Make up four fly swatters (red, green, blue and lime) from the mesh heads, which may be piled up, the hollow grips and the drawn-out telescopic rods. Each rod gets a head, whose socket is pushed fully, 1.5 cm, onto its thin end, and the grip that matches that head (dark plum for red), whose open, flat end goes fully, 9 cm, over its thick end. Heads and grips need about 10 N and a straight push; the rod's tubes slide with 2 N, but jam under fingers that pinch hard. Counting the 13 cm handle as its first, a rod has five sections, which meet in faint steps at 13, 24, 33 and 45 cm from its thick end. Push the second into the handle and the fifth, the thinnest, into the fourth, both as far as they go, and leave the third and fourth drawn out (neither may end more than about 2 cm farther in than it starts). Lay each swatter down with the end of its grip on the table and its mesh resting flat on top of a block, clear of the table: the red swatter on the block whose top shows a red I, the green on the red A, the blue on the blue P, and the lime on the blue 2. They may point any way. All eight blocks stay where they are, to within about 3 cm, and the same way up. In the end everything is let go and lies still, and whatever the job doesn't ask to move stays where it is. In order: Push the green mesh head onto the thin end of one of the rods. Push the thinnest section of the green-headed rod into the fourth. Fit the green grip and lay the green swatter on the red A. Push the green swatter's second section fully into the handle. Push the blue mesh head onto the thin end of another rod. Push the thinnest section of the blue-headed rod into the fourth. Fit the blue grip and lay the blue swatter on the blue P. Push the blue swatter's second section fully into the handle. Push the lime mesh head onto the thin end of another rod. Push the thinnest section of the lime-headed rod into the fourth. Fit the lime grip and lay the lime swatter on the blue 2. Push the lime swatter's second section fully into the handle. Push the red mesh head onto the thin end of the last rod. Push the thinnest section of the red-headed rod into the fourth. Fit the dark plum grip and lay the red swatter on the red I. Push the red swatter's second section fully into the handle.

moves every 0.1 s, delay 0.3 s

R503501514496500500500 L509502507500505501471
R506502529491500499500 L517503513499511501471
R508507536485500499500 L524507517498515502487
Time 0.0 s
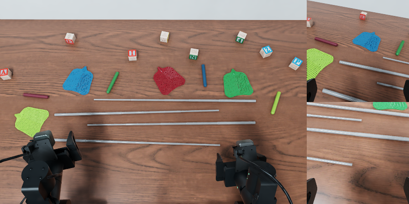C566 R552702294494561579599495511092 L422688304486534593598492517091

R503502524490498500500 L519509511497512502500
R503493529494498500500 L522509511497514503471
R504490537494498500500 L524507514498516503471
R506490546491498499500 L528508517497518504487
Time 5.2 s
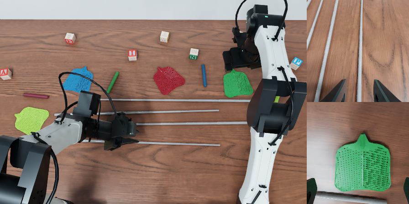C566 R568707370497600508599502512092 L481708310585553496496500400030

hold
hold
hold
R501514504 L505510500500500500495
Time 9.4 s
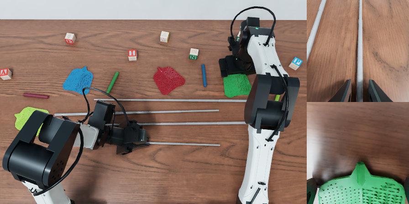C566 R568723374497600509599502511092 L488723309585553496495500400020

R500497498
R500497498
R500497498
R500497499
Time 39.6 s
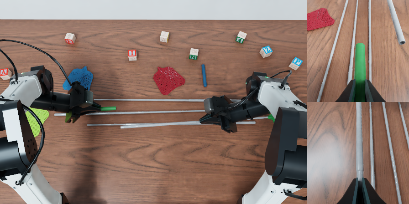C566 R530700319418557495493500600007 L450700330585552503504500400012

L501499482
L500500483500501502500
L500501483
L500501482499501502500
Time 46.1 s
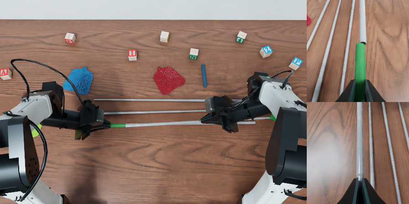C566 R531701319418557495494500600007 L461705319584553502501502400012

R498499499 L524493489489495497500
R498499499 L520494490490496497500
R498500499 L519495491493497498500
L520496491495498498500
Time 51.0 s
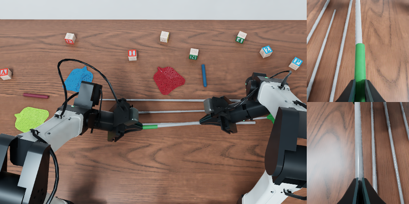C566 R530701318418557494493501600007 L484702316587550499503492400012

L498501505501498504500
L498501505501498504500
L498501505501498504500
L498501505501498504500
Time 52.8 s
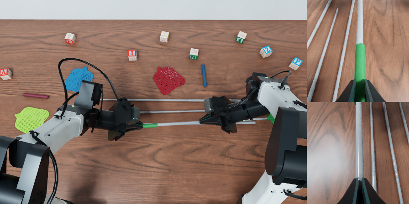C566 R530700318418556494494501600007 L484701317586552501505494400012

R498500500 L500500500
R496500499500498500500 L502499500
R496500498 L504499501
R495500499 L506498501
R495500499 L509498500
R495500499499500500500 L511499499
R496500498 L508499499
R496500497 L508500499
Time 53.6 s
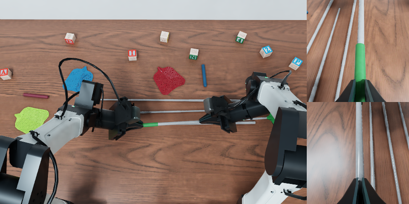C566 R530701319418556495493500600007 L485701317585552502505494400012

R497500497 L509499499
R497500496 L509500498
R497500497 L506500498
R498501497 L504500498
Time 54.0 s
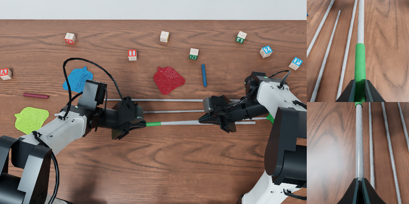C566 R529700319417556495494501600007 L487701318585552502506495400012

R499501497 L503500499
R500501497 L503500499
R500501497 L503500499
R500501498 L502500499
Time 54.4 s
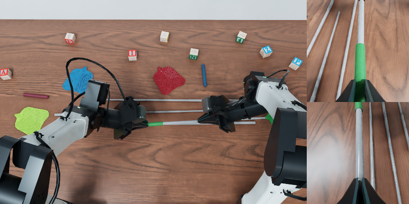C566 R529700319418556494494501600007 L488701318585552502506494400012

R500501499
hold
hold
R497500498500499501500 L503499500500502499500
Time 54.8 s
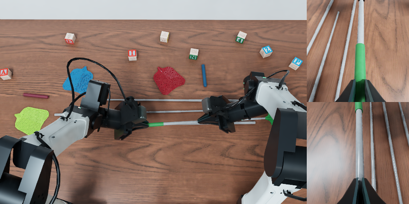C566 R529700318417556494494501600007 L488701317585552502506494400012

R494499498500498503500 L506498500500504498500
R491498497499497504500 L508497499500504496500
R489498497499497504500 L510497498501505495500
R487497497499497505500 L511496498501505494500
R484496496499497507500 L513494498502505493500
R480494495498497509500 L515493497502506492500
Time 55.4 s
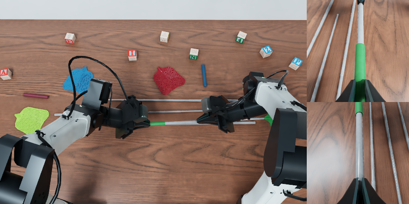C566 R528700319417555494493500600006 L489700318586551501504494400012

R478494494498496509500 L515492496501506492500
R477495493497496509500 L515494494500505492500
R478496493497497509500 L515494494499504493500
R478498492497497508500 L514496493498504494500
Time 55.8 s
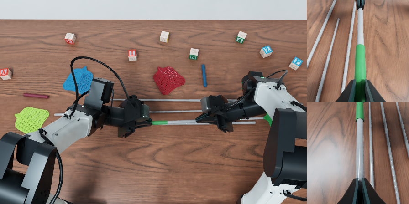C566 R526699319416553494493500600007 L492700319587548500502497400012

R479500491497497507500 L513499491497504495500
R480500491497497506500 L513500491498504495500
R480499491497497506500 L512500491498503495500
R480499490497497505500 L512500490497503495500
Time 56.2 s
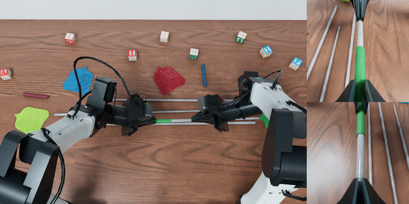C566 R523698319413549495493499600007 L495698320589545500501499400012

R480499490496497505500 L512501490497503496500
R483498490496497504500 L510501490497503496500
R483498489496497505500 L509500490497504496500
R486499489496497502500 L507502489497503499500
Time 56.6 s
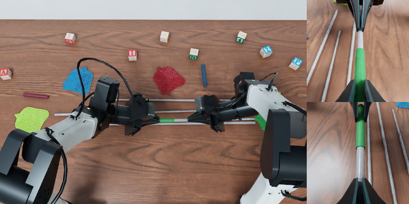C566 R521699320412547496494497600007 L497698320590543502502499400012

R488500490497497499500 L505504490496502502500
R490501491497498497500 L503505490496501504500
R493502494498498495500 L501505493497500506500
R496502496499499494500 L500503496499499508500
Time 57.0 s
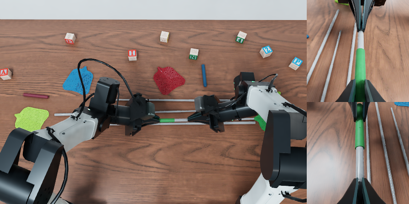C566 R521699319413549496495499600006 L497699320590543501503497400012

R498502499500500494500 L499502499500499508500
R499501500500501495500 L500499501503499506500
R499501500499501497500 L501498502504500503500
L501498501503500502500
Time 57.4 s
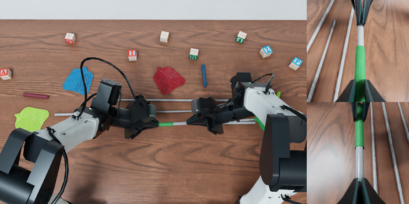C566 R520700318416554494493500600007 L496702317587550499505490401012

L500498501503500501500
L500497501
L500497500
L500497500
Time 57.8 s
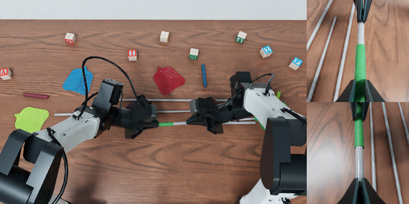C566 R520700318417556495494500600007 L496702318586551500505491401012

L500498500
hold
hold
hold
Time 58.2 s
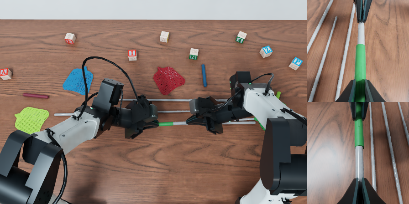C566 R520700318417556495495500600007 L496701318585552501505493400012

hold
hold
hold
R500499500500500500520 L500499499500500500490
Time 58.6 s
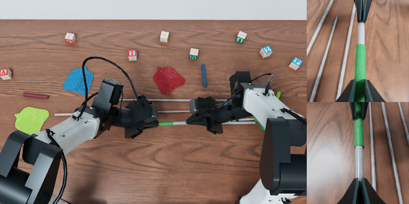C566 R520700318417556496495500600007 L496701318585553501506493400012

R501498500500500500520 L500499500
R505491501500501500514 L499501501
R511484503 L497505502
R518472507503502500508 L497509502499499499490
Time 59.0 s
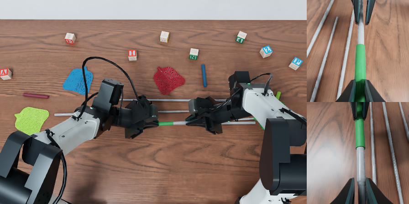C566 R518700318418556494493500600025 L496700318585552502505495400011

R523461511506502500507 L497513503499499497490
R522464513508501501500 L495517501497498499490
R521465517509501503527 L483527500493495501490
R521466521509502504527 L474531502493493501490
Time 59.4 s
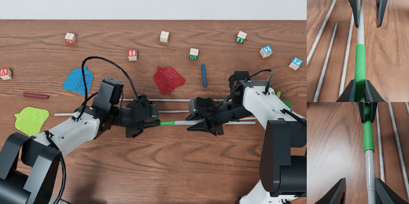C566 R521695315418556490494508599035 L498697319588547502502500400011

R515474527509504507540 L462528506493490500490
R507485530509505510530 L456524506493488500490
R501492528505506511516 L456519505493489500490
R499495530504507512500 L456515505495489500490
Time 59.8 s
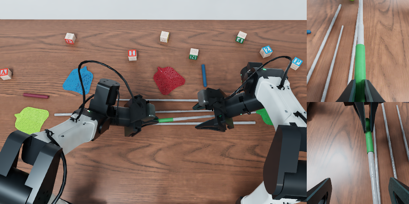C566 R525684318417555493495504600075 L493701321588546507509499400012

R498493531503507513500 L455512504497490499490
R497493531501507513500 L454510503498490499490
R497494530501508513500 L455508501499491499490
R496493530500508513500 L455507499499491499490
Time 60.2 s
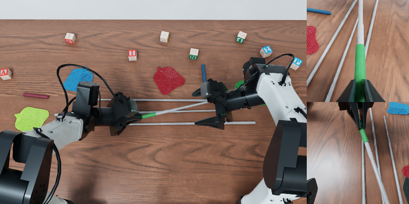C566 R523684325411546499499499600091 L477705327586547520525495403012

R495493527498507514500 L456506497500491499490
R495496525496507514500 L456506496500491499490
R496496525496507514500 L456506495500492498490
R496497522494507514500 L456507495500492498490
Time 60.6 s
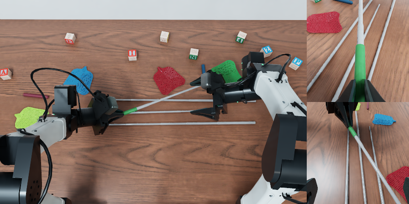C566 R520683333408538506504495600091 L464705329583547530537495407012

R496504517491506515500 L457506494501492498490
R497509515489506515500 L458506494501492499490
R498513512487506514500 L458506495502492498490
R501523507485504511500 L457505494502492498490
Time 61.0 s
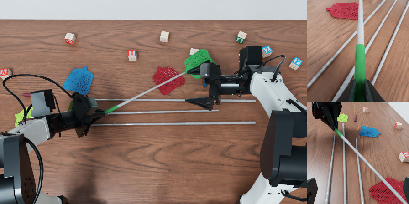C566 R517681342405527514510487599091 L448706329578547540548494413012

R503534502483503507500 L457505494502492498490
R504542502486502504500 L457504495503492499490
R505531502491501503500 L456504495503492499490
R506518501494501502500 L456504493503491498490
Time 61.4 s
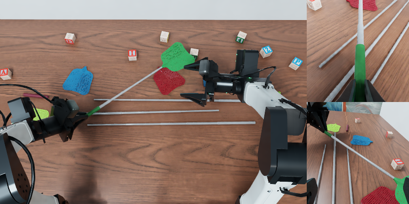C566 R515686346403518516515492598091 L434707327573548549559493419012

R506508501498501502500 L456504493503491498490
R506505501 L457504491503491498490
R506505501 L457504490503492499490
R506505501 L458504488503492499490
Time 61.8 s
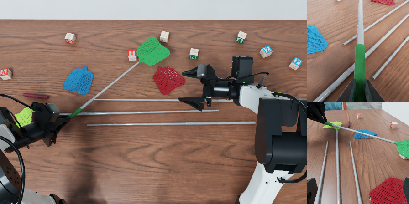C566 R515692346403518516516498599091 L419707325566547558568494427012

R506505501 L458504487504491499490
R506504501 L458504485504491499490
R505502501 L459504484503491498490
R505501502 L459504483503491498490
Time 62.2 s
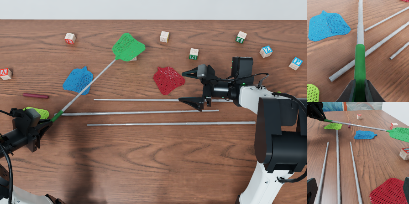C566 R515693345403517515515500599091 L405707322559547566576495436012

R503501501 L459505482503490499490
L460505482503490499490
L461505479503490498490
L462506477502490497490
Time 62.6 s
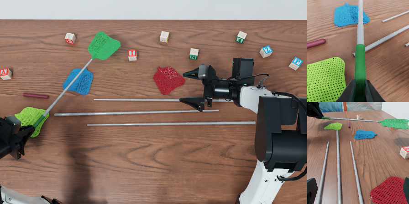C566 R516693345403517516516500599091 L391708317550547573583496445012

L462507475503490498490
L463507475503490498490
L464507474502489498490
L464507474502489498490
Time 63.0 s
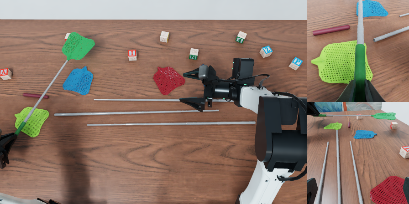C566 R516693345403516516516500599091 L378708310541546579590496456012

L466507472502489497490
L467508469502489497490
L469508468502488497490
L469508467502488497490
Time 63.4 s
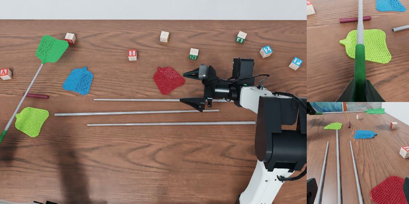C566 R516693345403516516516500599091 L365708302531545584594497467012

L470509467502488496490
L471510467502489496490
L482509477502492497490
L486513481502493497490
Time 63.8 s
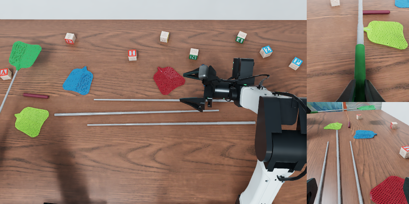C566 R516693345403516516516500599091 L354708292519544588598497480012

L488516483502494497490
L486519481502493496490
L489516485502494496490
L494517490502496496490
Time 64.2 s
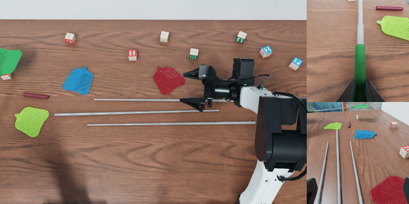C566 R516693345403516516516500599091 L348709286512544589599497488012

L498518494502498496490
L499519495502498495490
L499519494502498495490
L499518494502498496490
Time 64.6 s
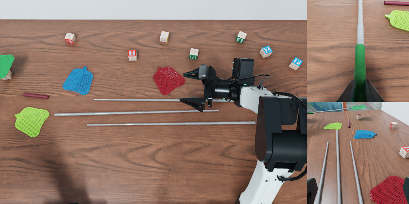C566 R516693345403516516516500599091 L345713283510544589600497491012

L499518494502498496490
L500517494502498497490
L500515494502498497490
L501512495502498496490
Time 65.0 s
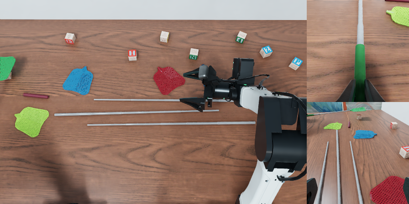C566 R516693345403516516516500599091 L345716283510544589600496491012

L502511495502498496490
L502511495502498496490
L502511495502498496490
L503510495502498495490
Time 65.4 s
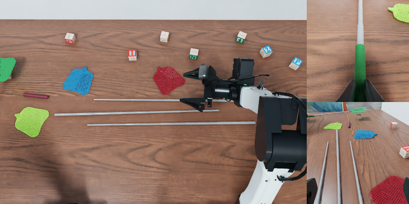C566 R516693345403516516516500599091 L344717283509544589600497491012

L502508496502499497490
L500503498
hold
L499498500
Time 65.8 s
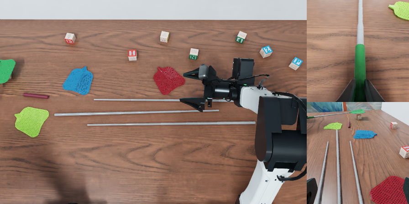C566 R516693345403516516516500599091 L345720282510544589600494492011

hold
hold
hold
hold
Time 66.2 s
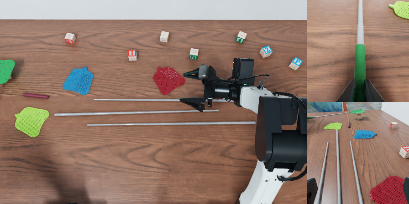C566 R516693345403516516516500599091 L345719282509543590600495492012

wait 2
L502502503499500499490
L504504505
L505505506498500499490
L508506507
L512507507498500496490
L512506507498501496490
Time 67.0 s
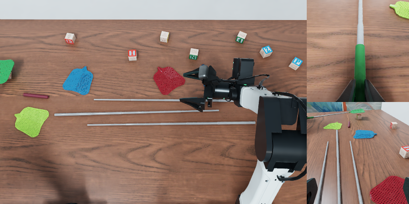C566 R516693345403517516516500599091 L343720282508543590600497493011

L511506507498501497490
L509508506498501497490
L510507506498501497490
L510506506498501496490
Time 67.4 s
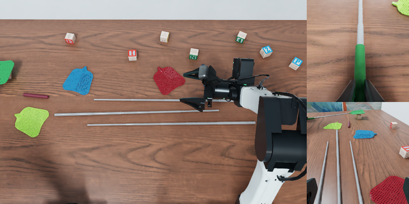C566 R516693345403517516516500599091 L344721282507543590600496493011

L511505506498501496490
L511505505498501496490
L511505505498501497490
L510505505498501497490
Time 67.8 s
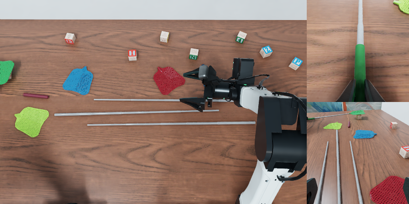C566 R516693345403517516516500599091 L344722282507543590600497494012

L508503504498501497490
L506502503
L506502503
L505502502
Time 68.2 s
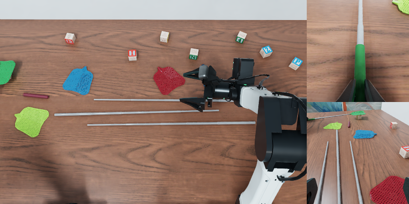C566 R516693345403517516516500599091 L345722283507543590600495494012

L504502501
L503502500
L502502499
L501502499
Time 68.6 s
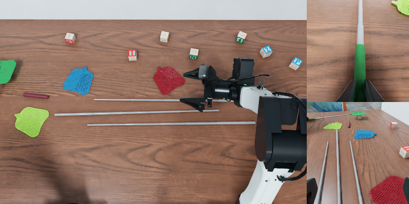C566 R516693345403517516516500599091 L346722284508543590600494494012

L501502499
L501502498
L501502498
L500501498
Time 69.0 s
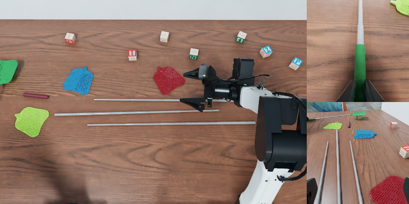C566 R516693345403517516516500599091 L346723284509544589600494493012

L500501499
L500501498
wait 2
L500501499500500500519
L500501499500500500519
L500500499501500500514
L496499500
L496499500
L496499500
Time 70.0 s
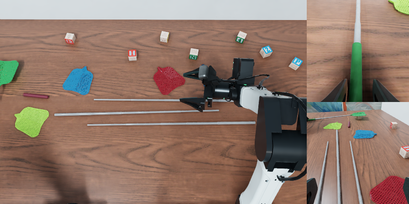C566 R516693345403517516516500599091 L347723284510545589599492493029

R492508490499497494460 L496490500
R484515480499495488460 L497481500
R486510486504495489460 L496481500
R481507487509493488478 L495467502501500504500
R479508482507493487489 L495454505502499506500
